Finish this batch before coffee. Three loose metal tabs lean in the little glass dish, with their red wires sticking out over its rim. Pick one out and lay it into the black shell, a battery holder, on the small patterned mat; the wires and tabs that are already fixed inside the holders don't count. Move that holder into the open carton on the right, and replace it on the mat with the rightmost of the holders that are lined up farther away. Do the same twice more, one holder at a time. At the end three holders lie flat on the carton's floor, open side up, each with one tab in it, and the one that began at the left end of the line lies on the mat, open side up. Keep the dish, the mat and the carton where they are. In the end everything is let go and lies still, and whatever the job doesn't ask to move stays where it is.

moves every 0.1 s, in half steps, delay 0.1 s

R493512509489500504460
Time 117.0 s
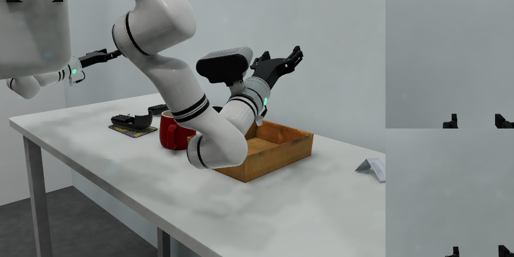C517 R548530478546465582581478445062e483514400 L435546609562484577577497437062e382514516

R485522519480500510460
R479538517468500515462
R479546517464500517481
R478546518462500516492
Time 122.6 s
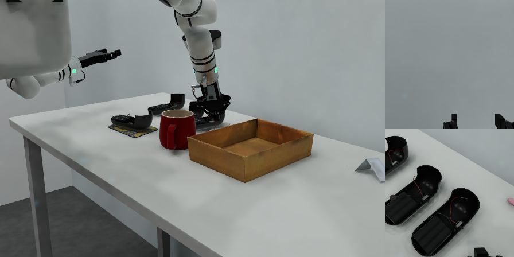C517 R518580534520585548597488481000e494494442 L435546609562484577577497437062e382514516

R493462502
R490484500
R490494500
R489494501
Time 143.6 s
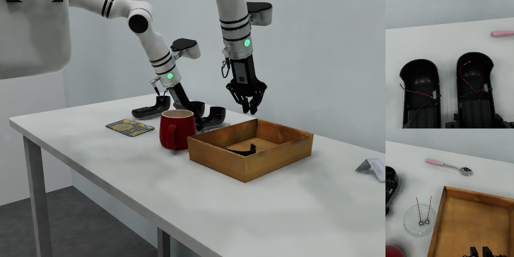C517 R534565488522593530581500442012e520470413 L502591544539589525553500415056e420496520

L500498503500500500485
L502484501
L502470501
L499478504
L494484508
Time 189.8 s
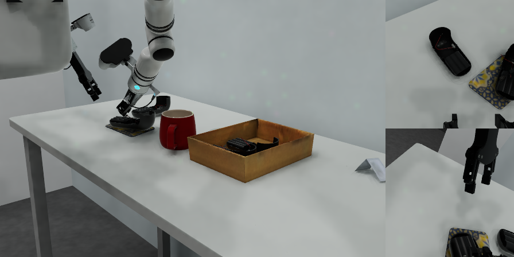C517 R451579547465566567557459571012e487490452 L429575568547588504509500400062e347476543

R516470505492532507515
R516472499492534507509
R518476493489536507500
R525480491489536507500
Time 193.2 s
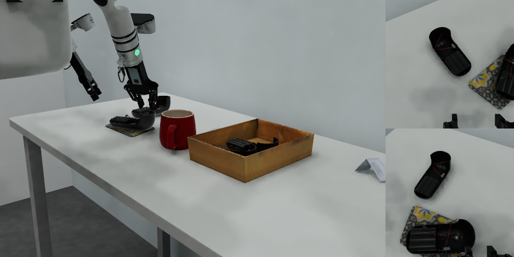C517 R472573532517589543594499465026e487480458 L429575568547588504509500400062e347476543

R508532532498494503500
R500538526496494505500
R497536518
R493532512
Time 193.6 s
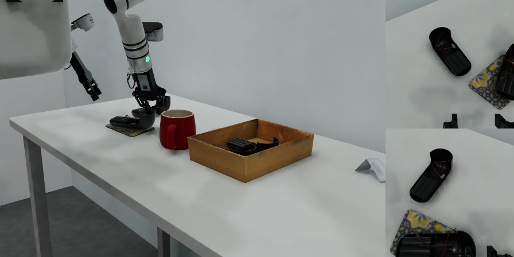C517 R475580538515590541595499468026e482482459 L429575568547588504509500400062e347476543

R491526508e470506510
R494520508e473502509
R492510507500500500474
R492506501500500500474
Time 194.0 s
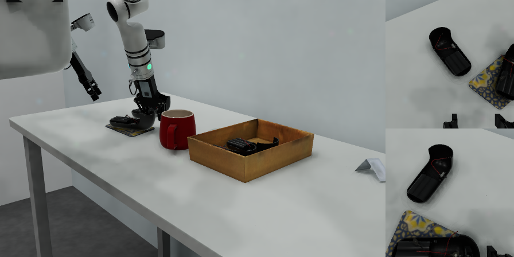C517 R475583540515590541595499467015e478483460 L429575568547588504509500400062e347476543

R491502498500500500486
R496502499
R496502499
R496502499
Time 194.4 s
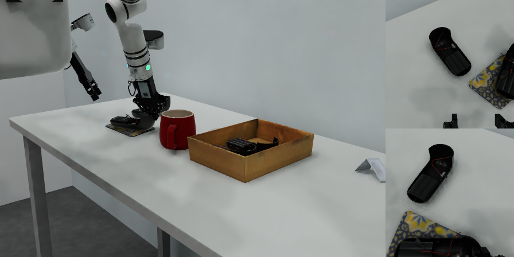C517 R475584540515590541595499467006e478482461 L429575568547588504509500400062e347476543

R496486499
R496470499
R505444504
R512426504
R511410506
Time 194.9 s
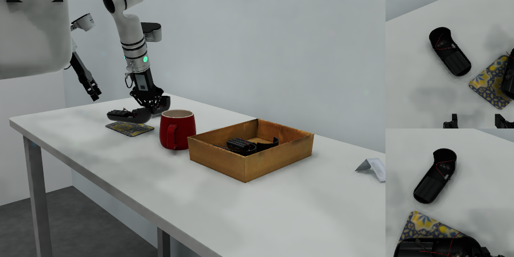C517 R473575539514590541595500468006e482477461 L429575568547588504509500400062e347476543

R510402503
R509438505
R510476503
R506498499
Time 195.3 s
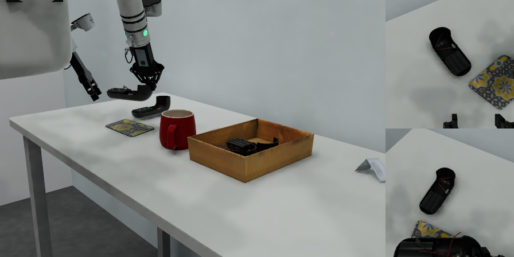C517 R473563540515590541595499468006e487470462 L429575568547588504509500400062e347476543

R504498501
R504498501
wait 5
R519492489500502500496
R537482478500506500496
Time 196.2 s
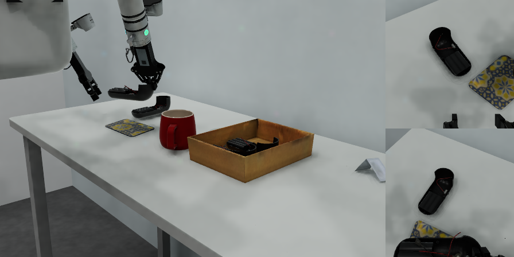C517 R474562539514590541595500467006e489469460 L429575568547588504509500400062e347476543

R560478471500510500496
R566480467501510498496
R567482466501510498496
R565488465500510500496
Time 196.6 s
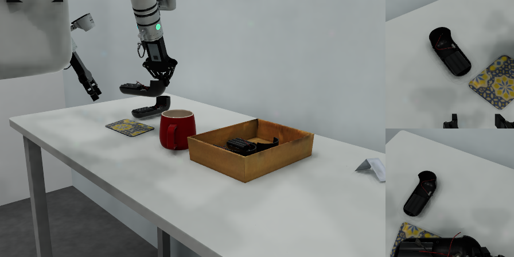C517 R485558532517590541592500461006e498466455 L429575568547588504509500400062e347476543

R570492466500510500496
R572496462501512498496
R546498477501508498496
R544500476500506500496 L512500501500492500500
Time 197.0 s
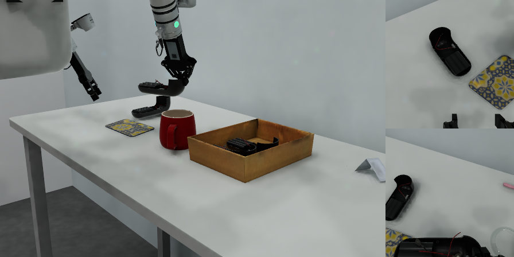C517 R498557526520590539589500455006e505465448 L429575568547588504509500400062e348477544

R552500469500506500496 L522502502500484500500
R571500461500512500496 L533502500503486500500
R543500477500508500496 L524502498503494500500
R543500477501506498496 L522502497501492498500
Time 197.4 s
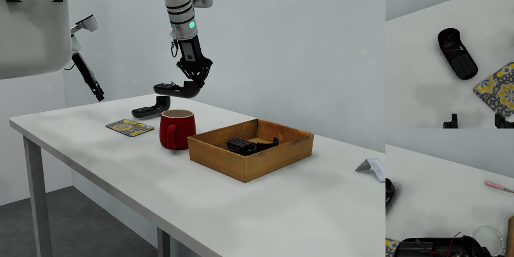C517 R508557520523590538587500450006e510464442 L433575569546588509519500402062e350478544

R550502471500506500496 L524506498500486500500
R572502460500512500496 L532504497500486500500
R544500476502508501496 L525500497501492498500
R541500476500506500496 L522502497501492498500
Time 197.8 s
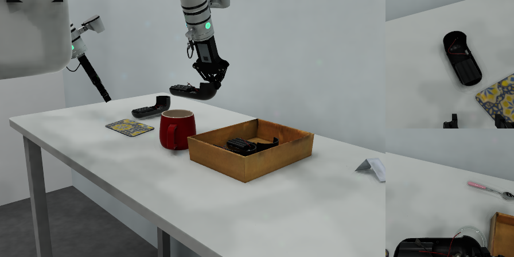C517 R518557514525590537584500445006e514463436 L437576569545588514529500404062e353482544

R549500472500508500496 L524506498500486500500
R568500461501512498496 L532506497500484500500
R545500474501508498496 L526502495500492500500
R542500475500506500496 L525504497500492500500
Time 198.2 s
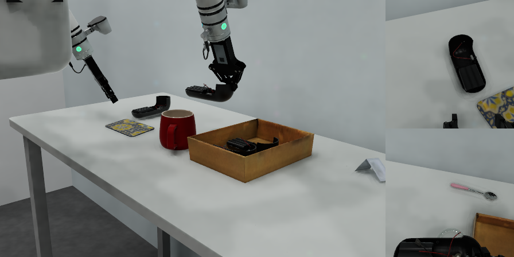C517 R528557508527589536580499441006e517462430 L441577569543589518538500408062e356487543

R552500472502506501496 L527504501500484500500
R571500461500512500496 L531506499501482498500
R545500474500508500496 L524504496501492498500
R543500477503508500496 L524504496500492500500
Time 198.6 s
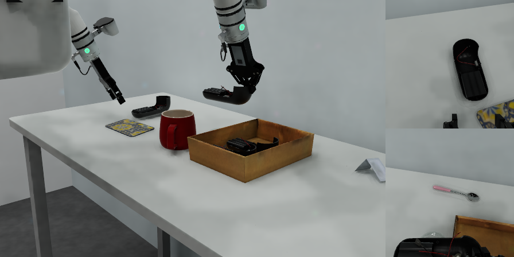C517 R538557503529589534578499437006e519461425 L446578570541588522548500412062e361491542

R552500472503508500496 L524506501500486500500
R569500460500512500496 L531508499500484500500e536536483
R544500476500508500496 L522506497498490499500e524526486
R543508477502508501496 L523508493498488499500
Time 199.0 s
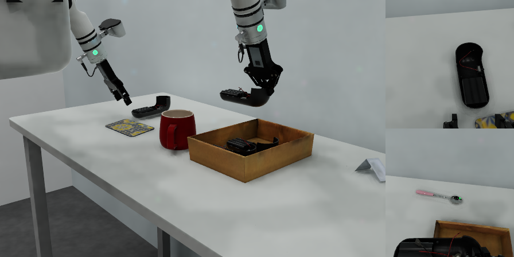C517 R548557497531589533574499432006e521461420 L450579570539588526556500417062e367496540

R549516472502506501496 L524510498500484500500
R566518460500512500496 L534508496501484498500
R546540473500508500496 L524504496501490498500
R529560485e494550495 L511502496
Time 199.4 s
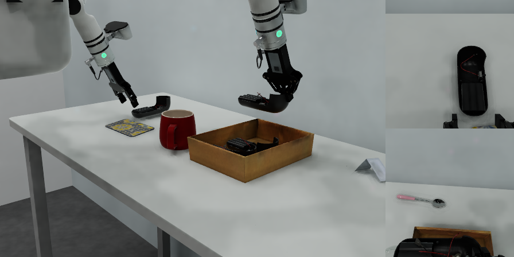C517 R559561491533589532570499429006e521465418 L454581570536588530564500423062e371499538

R513572487e490556500
R503568492
R496556499
R492546504
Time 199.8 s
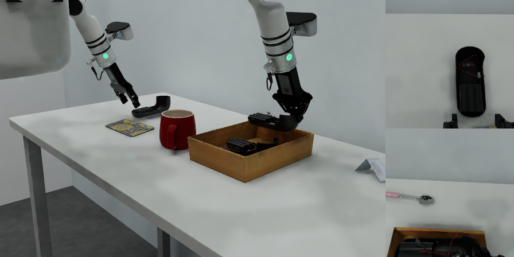C517 R561573490533589532570500429006e519472418 L454581570536588531564500423062e372500538

R496530502
R494526501
R495524504
R494524501
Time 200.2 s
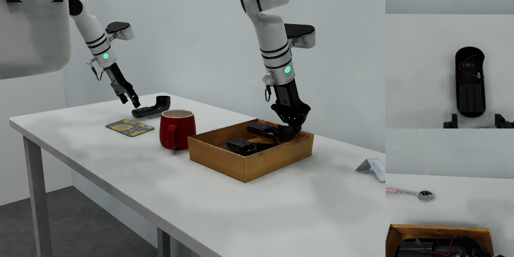C517 R561578490533589532570499429006e517476420 L454581570536588531564500423062e372500538

R496520502
R496514502
R494514501
R496518499
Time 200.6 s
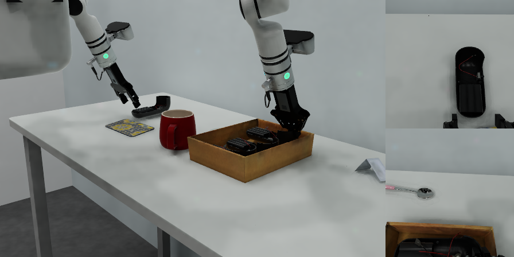C517 R561580490533589532570500429006e516479421 L454581570536588531564500423062e372500538

R496520499
R497514500
R496508502502498501514
R496504502502500501512
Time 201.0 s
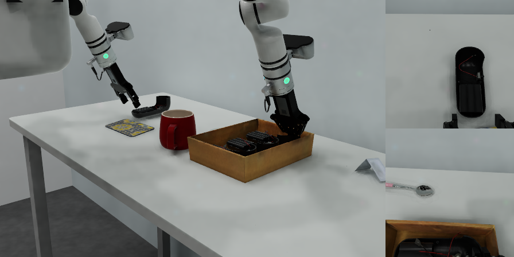C517 R561583490532589532571500429007e516480421 L454581570536588531564500423062e372500538

R497502500500500500509
hold
hold
hold
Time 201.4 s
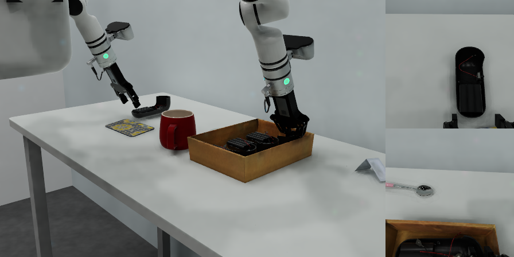C517 R561583490532589532571500429017e516479421 L454581570536588531564500423062e373500538

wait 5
R500482500 L508516506500502500500
R500462500 L515532514499504502500
R496442489498502503510 L520532513
R483436477494504505510 L526526512
R483444477494502505507 L523520510
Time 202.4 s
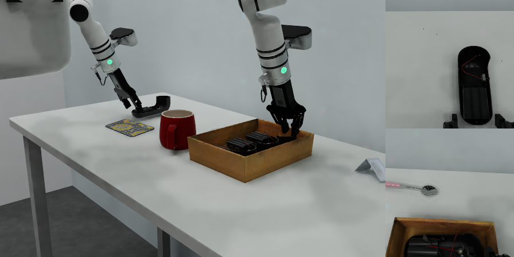C517 R556575488529591530570501428025e518474418 L457587574535589530564501423062e377500538

R476462469492500507500 L518514506
R462474458491504508500 L516510505
R450478454490504510500 L518508506
R470486464494502505500 L513504503
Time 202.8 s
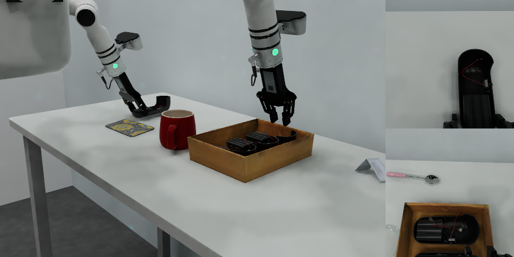C517 R547569481524594524569501428027e521467414 L460589576535589530563501423062e381500538

R470486464494502505500 L510502503
R457484457491502508500 L509504505
R450480454490504510500 L512504504
R470486467494504505500 L512502501
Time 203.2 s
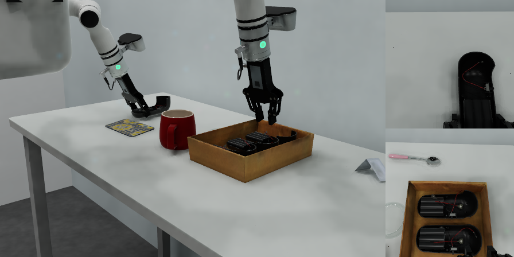C517 R538566473519597518568501427027e522462411 L461590577535589530563501423062e383500538

R469484468494502505500 L506500499
R458482460491502508500
R453482459491502508500
R468484470495502506500
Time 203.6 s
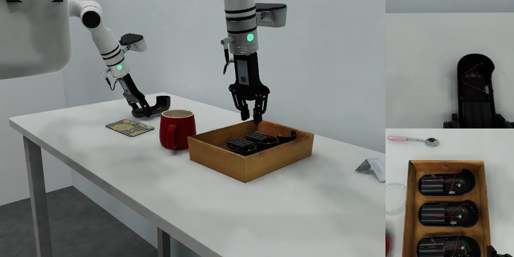C517 R529564466514598512567500426027e522459408 L462590577535589530563501423062e384500538

R488490486 L501500498500502497478
R502496494 L501500498500502497478
R504498498 L497500500500500500485
L496500502499500502485
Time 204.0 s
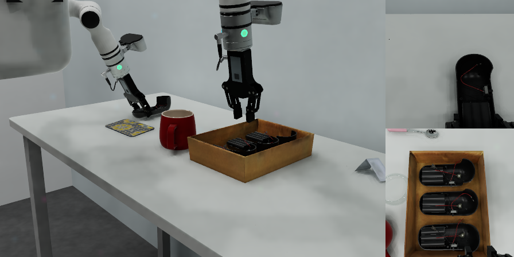C517 R528563465512599511567500426027e522458407 L463590577537588529563500422056e383500538

L499500502500500500485
L499486502
L500472500
L500478503
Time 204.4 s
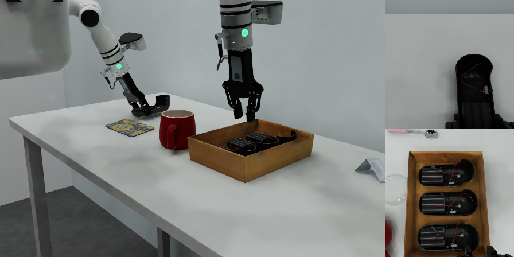C517 R528562464512599512567500426027e522458407 L462587577537588529563500422056e382499539

L500482503
L500480500
L503476500
L502480501e498502499
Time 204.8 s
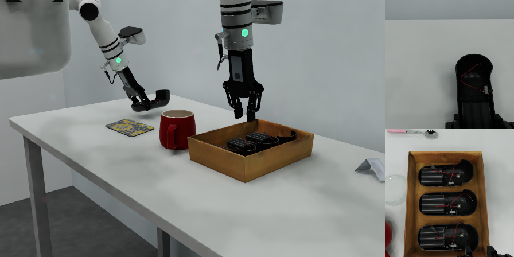C517 R528562464512599512567500426027e522457407 L462584577537588529563500422056e381498540

L502482501e500504497
L501486496
L502488494
L503486500
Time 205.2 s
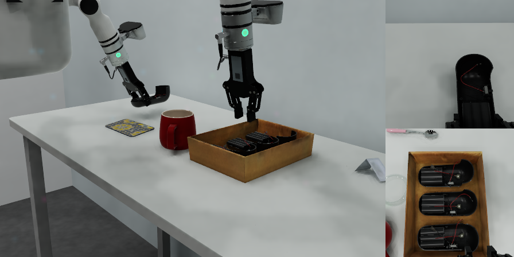C517 R528562464512599512567500426027e522457407 L462581577537588529563500422056e381498540

L502492501
L503494500
L503496500
L503498500
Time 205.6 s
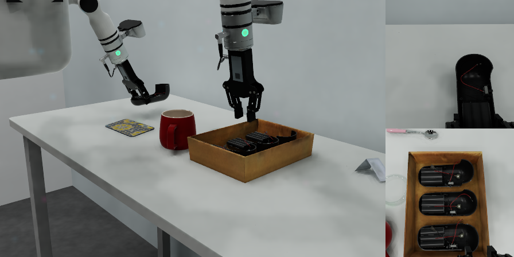C517 R528562464512599512567500426027e522457407 L462580577536588529563500422056e380498540

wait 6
L496500492500516500490
L492500481500530500490
L483502477499534502490
L482502478499534502490
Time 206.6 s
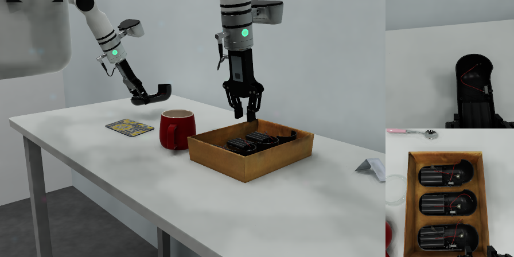C517 R528562464512599512567500426027e522457407 L461579574541588522547500412056e377496542

L483502479500534500490
L483502479500534500490
L483504477500536500490
L483502479498534499490
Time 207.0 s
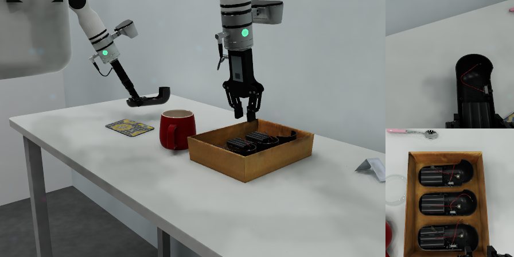C517 R528562464512599512567500426027e522457407 L459579569546588511521501402056e372492544

L482504478497534500490
L483504479499534502490e494496501
L484502478499532502490e498500499
L485504473497532500490
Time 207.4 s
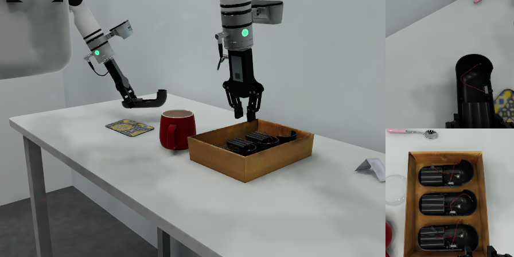C517 R528562464512599512567500426027e522457407 L456579565547588499495501400056e370490545

L482506471496534502490
L486504476497534500490
L491502475498536499490
L490504474497534500490
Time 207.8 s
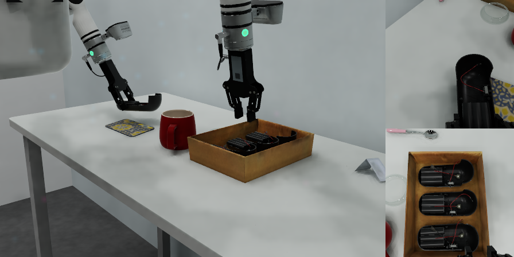C517 R528562464512599512567500426027e522457407 L453581560545588486468501405056e372490546

L490506470497534500490
L492508471497536500490
L492514474497536500490
L497514475497536500490
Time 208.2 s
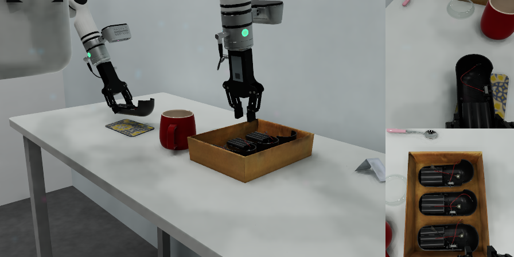C517 R528562464512599512567500426027e522457407 L450583556539588475445501417056e377490546

L499516479497528500490
L503514482497518500490
L503516487499514502490
L503510490499510502490
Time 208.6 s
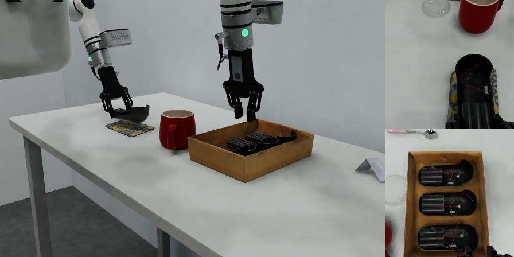C517 R528562464512599512567500426027e522457407 L449586554534589469432500427056e384490546

L503510490
L502512491
L501516493
L504510495
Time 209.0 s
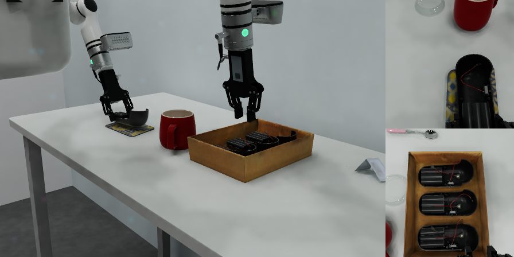C517 R528562464512599512567500426027e522457407 L449588553533589468431500428056e387491545

L504504495498500499514
L504500495498500499507
L502500494500500500506
L502500494
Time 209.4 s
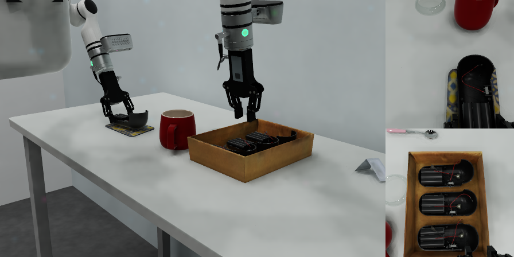C517 R528562464512599512567500426027e522457407 L450588553534588468431500428061e388491545

L497504498
L494504501
hold
hold
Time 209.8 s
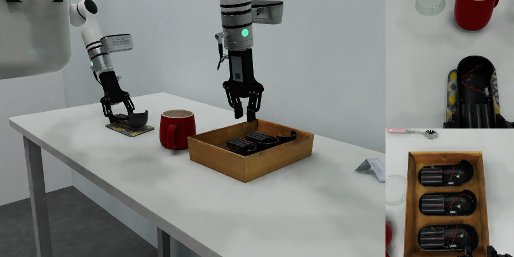C517 R528562464512599512567500426027e522457407 L450588553534588468431500428062e388491545

hold
hold
hold
L491476508
L482454517
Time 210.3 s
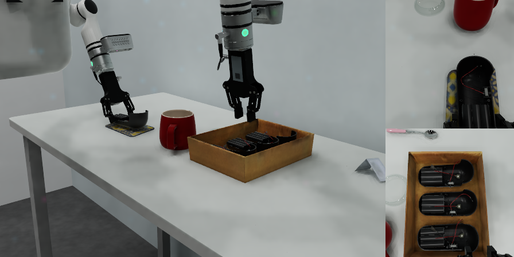C517 R528562464512599512567500426027e522457407 L450587552534588467431500428062e386490546

L465430539
L454418550
L445416561
L441420563
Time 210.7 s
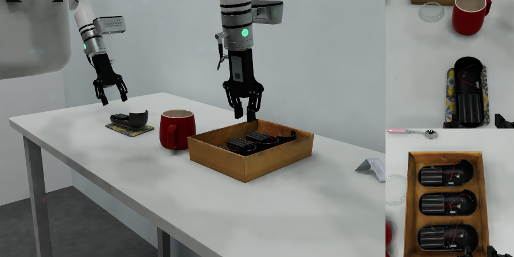C517 R528562464512599512567500426027e522457407 L441573560533588467430500428062e379484550

L464452543
L488482519
L504494501
L504494501
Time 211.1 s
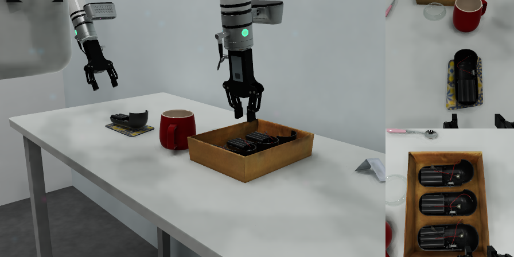C517 R528562464512599512567500426027e522457407 L436567565533589468431500428062e376479552

L504494501
L504494501
L503496500
hold
hold
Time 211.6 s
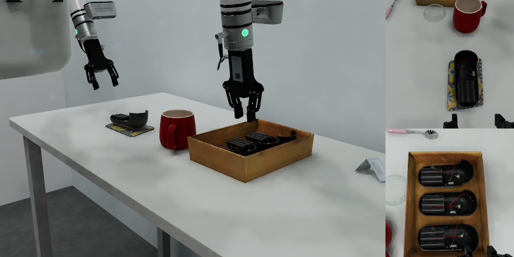C517 R528562464512599512567500426027e522457407 L437566565534588468431500428062e376479552

hold
hold
hold
hold
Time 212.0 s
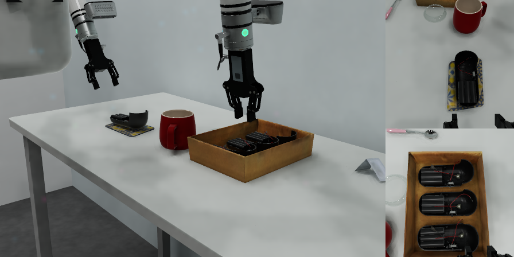C517 R528562464512599512567500426027e522457407 L437566565534588468431500428062e376479552

hold
hold
hold
hold
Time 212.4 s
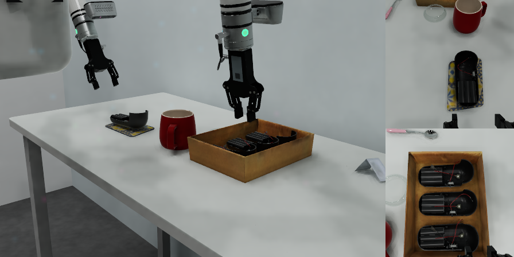C517 R528562464512599512567500426027e522457407 L437566565534588468431500428062e376479552

hold
hold
hold
hold
